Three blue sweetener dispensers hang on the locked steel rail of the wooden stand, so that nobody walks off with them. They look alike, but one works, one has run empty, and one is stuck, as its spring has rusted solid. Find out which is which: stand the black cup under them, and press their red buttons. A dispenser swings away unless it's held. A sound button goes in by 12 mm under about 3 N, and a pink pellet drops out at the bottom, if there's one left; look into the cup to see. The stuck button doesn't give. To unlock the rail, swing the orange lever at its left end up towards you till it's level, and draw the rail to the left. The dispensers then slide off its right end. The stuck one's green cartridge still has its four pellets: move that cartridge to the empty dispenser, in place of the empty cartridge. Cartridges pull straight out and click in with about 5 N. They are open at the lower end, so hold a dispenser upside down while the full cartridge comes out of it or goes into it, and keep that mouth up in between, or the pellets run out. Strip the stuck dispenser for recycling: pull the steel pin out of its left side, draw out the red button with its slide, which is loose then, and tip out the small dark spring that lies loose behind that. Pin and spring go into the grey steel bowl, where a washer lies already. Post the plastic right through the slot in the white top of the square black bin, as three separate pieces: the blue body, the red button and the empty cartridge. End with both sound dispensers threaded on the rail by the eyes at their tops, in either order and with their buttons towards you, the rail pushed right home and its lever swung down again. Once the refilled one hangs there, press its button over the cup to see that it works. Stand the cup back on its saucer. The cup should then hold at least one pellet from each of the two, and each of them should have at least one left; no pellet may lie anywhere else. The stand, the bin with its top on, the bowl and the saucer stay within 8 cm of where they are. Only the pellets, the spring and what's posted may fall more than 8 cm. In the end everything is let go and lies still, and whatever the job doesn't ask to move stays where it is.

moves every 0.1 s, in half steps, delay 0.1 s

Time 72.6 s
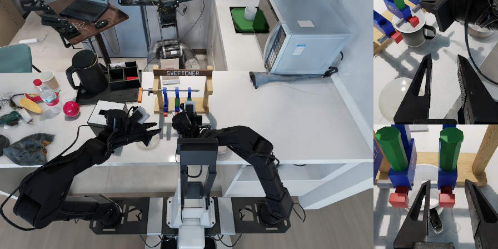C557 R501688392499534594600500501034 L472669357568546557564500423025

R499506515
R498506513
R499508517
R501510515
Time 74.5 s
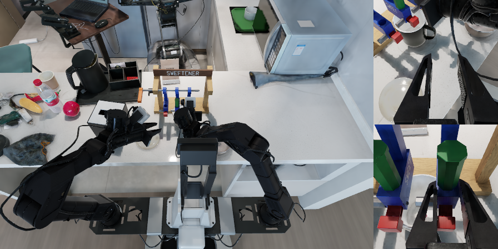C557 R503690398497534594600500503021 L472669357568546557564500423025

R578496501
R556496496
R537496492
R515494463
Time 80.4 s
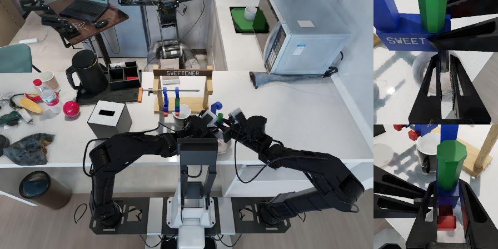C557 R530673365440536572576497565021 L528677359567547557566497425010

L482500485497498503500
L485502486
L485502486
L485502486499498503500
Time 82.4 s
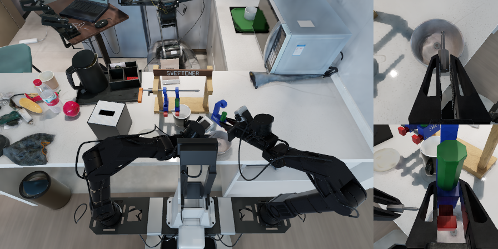C557 R534670366435533569574506567021 L523684353561559553566499425010

R536486501492494520490 L522568514484506522500
R537488504493498517490 L521560518485504520500
R537488504494500515490 L523566520485504520500
R534488501493496517490 L528568527486506522500
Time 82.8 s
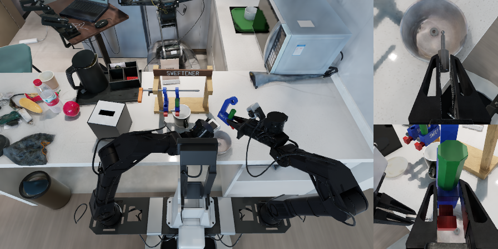C557 R540667366429528565570518569021 L527694354555571544563499422010

R537488502493498517490 L532570527486506522500
R525494504472508530490 L533576529487502517500
R509500503455516541490 L531572530491502511500
R502502499455514536490 L526564527493502511500
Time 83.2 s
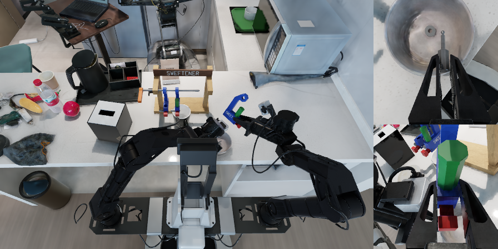C557 R545665366426523563566543562021 L533706358548580536560500420010

R499502498475506521490 L515544518496500508500
R500502500480506517490 L514534516
R500500500475508521490 L512530517
R500502500477506518490 L515526518
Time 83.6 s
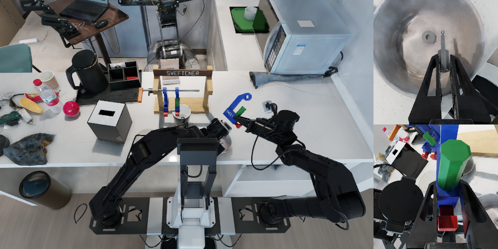C557 R545665366426523563559566546021 L537714361545583534560500420010

R500502500482506515490 L510526516
R501500502487504513490 L506522513
R500500500489504510490 L506518513
R500502500489504510490 L506516513
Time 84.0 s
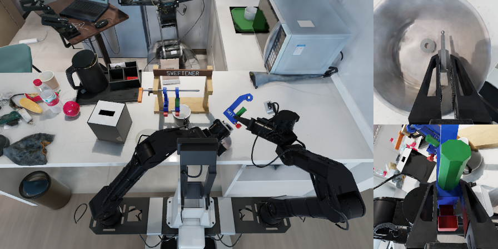C557 R545665366426523563553578534021 L539717362545583534560500420010

R500504500487504511490 L506516513
R499502498487502511490 L506516513
R500504500493502504490 L504512511
R500504500465510529490 L501506508
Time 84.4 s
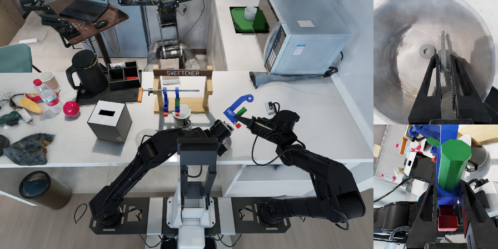C557 R545665366426523563548584526021 L540720363545583534560501420010

R500502500434520556490 L499502509
R500502500427522560490 L500502506
R500502500427522560490 L500502506
R500502500428522562490 L498502507
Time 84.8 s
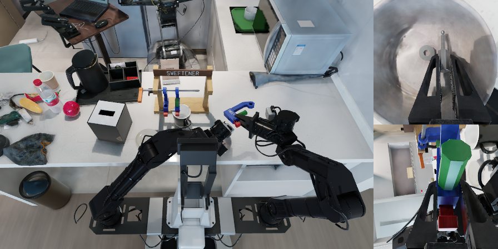C557 R545665366426523563512597478021 L540720364545583534560501420010

R500500500428522562490 L500502506
R500500500427522560490
R500502500427522560490
R498498501471510546490
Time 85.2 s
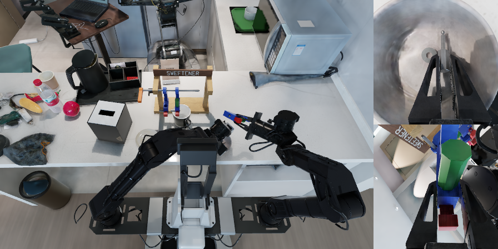C557 R545666366426524563464565433021 L540720365545582534560500420010

R499496503515502531490
R502508499512500517490
R502524499
R500510500
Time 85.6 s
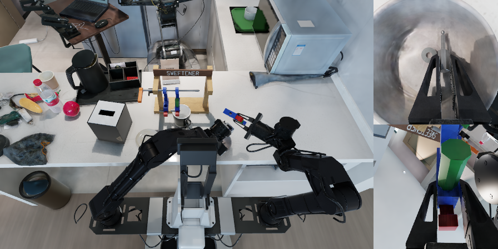C557 R545665366424510565450555434021 L540720365545583534560500420010

hold
R500504500
R500504500
R500504500
R500504500
hold
L500500500499500498514
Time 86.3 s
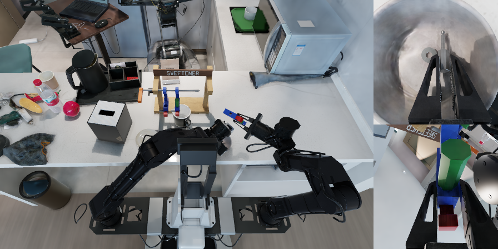C557 R545665366424509565450556434021 L540720365545583534560500420010

L500500500499500498513
L498500501500500500508
hold
hold
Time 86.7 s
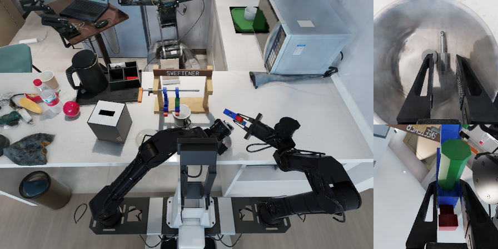C557 R545665366424509565450555434021 L541720365546582534560500420022

hold
L485476488501504504500
L473452475504506505500
L475438475505506503500
L475430475509510501500
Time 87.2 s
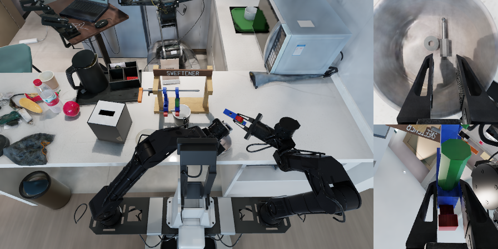C557 R545665366424509565450555434021 L537717363544584533558502418022

L468432473510512505500
L463432472508512506500
L460430475510514505510
L455432479511516509510
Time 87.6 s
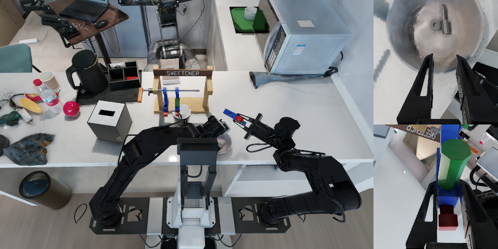C557 R545665366424509565450555434021 L530705358543584534551509414024

L453436480511516509506
R474504498500494500490 L455436479513518508500
R446508495500490500490 L451436479514518510500
R432510491500486500490 L453436480511516509500
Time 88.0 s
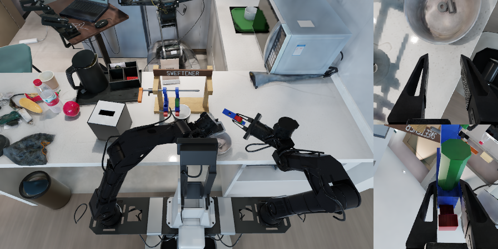C557 R543665366424509564451555433021 L520694355540584536538521410031

R427510489500482500490 L458436482511516509500
R423508490500482500490 L459434486513518508500
R423504490502484499490 L462434487515518506500
R423502490503484501490 L463432491515516506500
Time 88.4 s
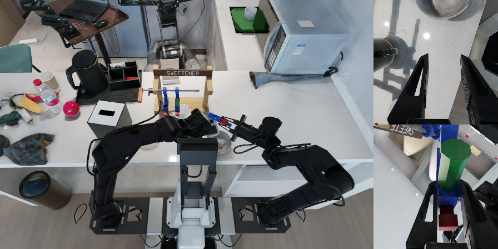C557 R529669365418511556458555428021 L511685351537585537523530408031

R421504491503482501490 L463432496513516508500
R421504491503482501490 L466434499513516508500
R421506491503484501490 L466434501513516508500
R421504491503484501490 L466436501513516508500
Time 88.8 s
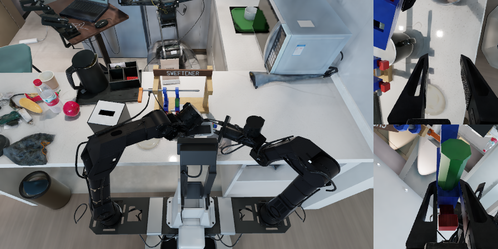C557 R515671363412511547466555424021 L504674350536584540508540409031

R423502490503482501490 L469436502513516506500
R428502493503484501490 L473446503512512504500
R437502494503488501490 L480458504509510503500
R447500493501490502490 L484468503508508504500
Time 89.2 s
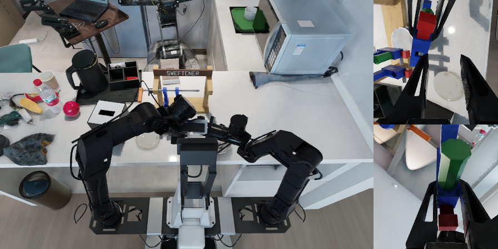C557 R501673362408511538474555420021 L498664350535583542496547412031

R458498493501490502490 L486474503508506504500
R465496495503492501490 L490478501507506502500
R473496494 L492482501
R484494495 L496492508505504503500
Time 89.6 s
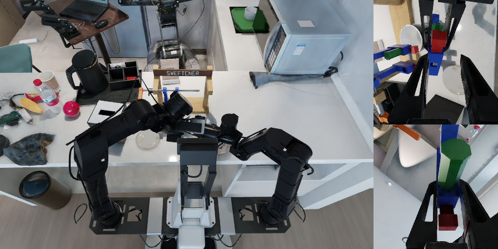C557 R494674361406511533478555419021 L496660350535583544490550414031

R492494496 L501500510506508504500
R495494497 L504506511506508504500
R495494497 L504508513506508504500
R495494497 L503512514506508506500
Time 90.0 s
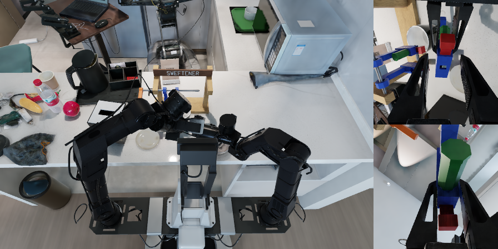C557 R493674361406511532478555419021 L496659352535582546484553417031

R495494497 L502512512504506505500
R497494499 L500508506
R500496500 L501504502
hold
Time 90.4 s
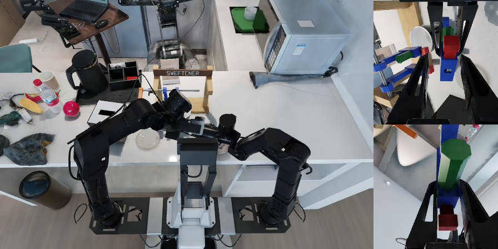C557 R493673361406510532478555419021 L496661354535582546480555419031

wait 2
L504518501
L508532499498502501500
L509540503
L512536511
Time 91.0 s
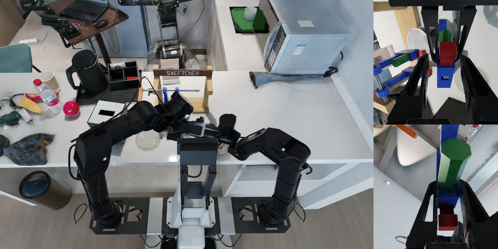C557 R493673361406510532478555419021 L497665354534582546479555419031

L507522508
L501512504498500501494
L498502501498500501494
L498498501500500500488
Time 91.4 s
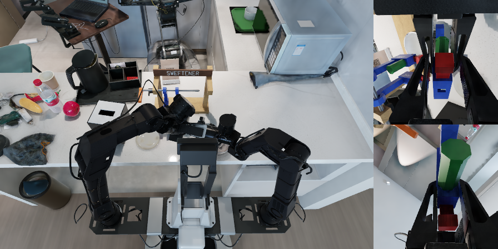C557 R493673361406510532478555419021 L498669355534582546479554419028

L501498502500500500488
L501498502500500500488
L500500500500500500490
L500500500500500500494
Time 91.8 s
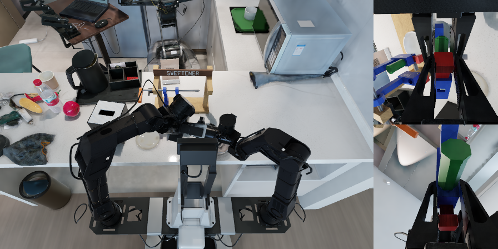C557 R493673361406510532478555419021 L498669355534582545479554418018

L500500500500500500494
L507496496500500500494
L514492491500500500504
L521490487
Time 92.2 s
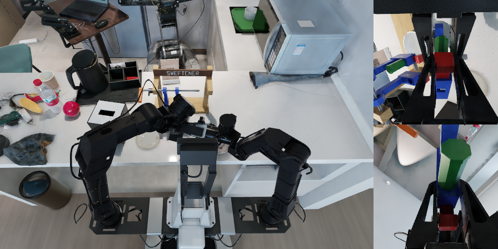C557 R493673361406510532478555419021 L498669355533583545479553418018

L524490484
L524490484
L514496491
L514496491
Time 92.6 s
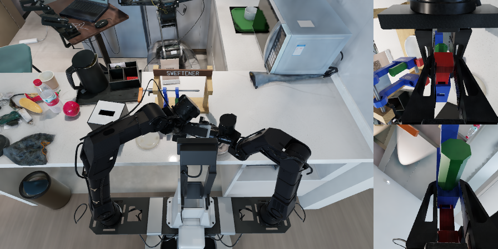C557 R493673361406510532478555419021 L501667353534583545479554418018

L516494490
L517494488
L517494488
L512496492
